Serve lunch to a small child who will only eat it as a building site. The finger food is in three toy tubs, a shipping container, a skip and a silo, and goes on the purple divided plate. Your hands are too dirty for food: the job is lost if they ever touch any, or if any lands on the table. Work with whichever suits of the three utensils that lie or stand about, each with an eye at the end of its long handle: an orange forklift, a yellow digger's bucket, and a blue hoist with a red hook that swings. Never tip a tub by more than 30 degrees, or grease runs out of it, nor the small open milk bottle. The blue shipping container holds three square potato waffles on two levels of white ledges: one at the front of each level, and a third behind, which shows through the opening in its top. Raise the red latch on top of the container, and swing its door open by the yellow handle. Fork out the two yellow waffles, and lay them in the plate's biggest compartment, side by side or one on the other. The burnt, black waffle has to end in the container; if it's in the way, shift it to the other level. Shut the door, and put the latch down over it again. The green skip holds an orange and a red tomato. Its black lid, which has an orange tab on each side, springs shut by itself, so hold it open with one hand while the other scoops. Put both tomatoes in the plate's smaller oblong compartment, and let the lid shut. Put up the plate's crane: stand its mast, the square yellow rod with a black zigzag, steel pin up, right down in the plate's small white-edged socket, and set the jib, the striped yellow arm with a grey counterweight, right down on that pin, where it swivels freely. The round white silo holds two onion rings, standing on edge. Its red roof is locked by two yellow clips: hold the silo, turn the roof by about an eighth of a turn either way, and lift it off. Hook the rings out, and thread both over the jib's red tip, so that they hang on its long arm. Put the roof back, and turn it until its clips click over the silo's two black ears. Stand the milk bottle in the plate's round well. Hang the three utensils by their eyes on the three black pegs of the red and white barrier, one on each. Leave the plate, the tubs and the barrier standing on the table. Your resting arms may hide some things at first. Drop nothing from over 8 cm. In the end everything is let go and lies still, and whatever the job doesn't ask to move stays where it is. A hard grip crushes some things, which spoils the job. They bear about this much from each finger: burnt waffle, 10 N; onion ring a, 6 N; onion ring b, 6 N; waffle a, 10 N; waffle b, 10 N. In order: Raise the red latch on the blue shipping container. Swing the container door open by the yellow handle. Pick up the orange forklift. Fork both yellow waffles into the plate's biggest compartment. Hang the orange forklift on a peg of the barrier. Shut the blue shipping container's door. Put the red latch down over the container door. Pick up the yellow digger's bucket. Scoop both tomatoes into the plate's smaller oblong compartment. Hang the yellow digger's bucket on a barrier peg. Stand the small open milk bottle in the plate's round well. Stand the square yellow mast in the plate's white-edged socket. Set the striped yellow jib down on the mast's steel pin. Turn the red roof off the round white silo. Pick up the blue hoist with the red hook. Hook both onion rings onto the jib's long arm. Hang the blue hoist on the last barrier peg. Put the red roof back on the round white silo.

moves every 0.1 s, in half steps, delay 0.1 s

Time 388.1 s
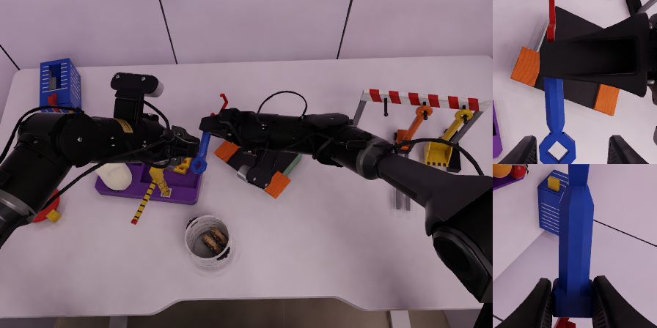C564 R480660348412536532459410489020 L471646331549577541586467460035

L464488486524504509505
L465488488524504509500
L465488488524504509500
L464486486526504509500
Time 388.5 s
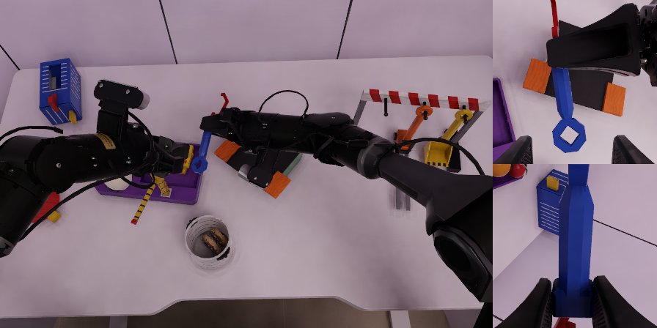C564 R480660348412536532459410489020 L467642328549572549585475453039

L464486486526502509500
L463484485528502510500
L463484485528502510500
R497500497491504505490 L469492492521500508500
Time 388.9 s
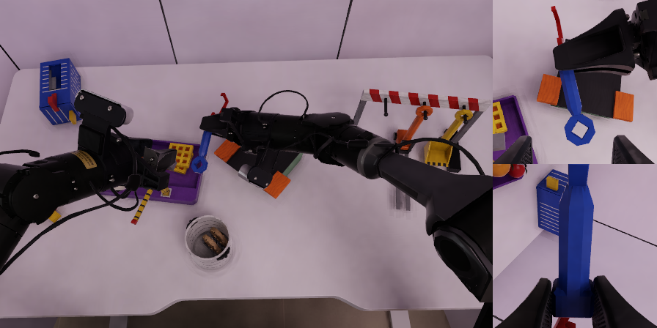C564 R480660348412536532459409489020 L463637324548565559584485448039

R496498493482506510490 L479502500511500506500
R494498490473510515490 L486510505504498505500
R491496487469512519490 L488512505
R490496485469514519490 L490510504
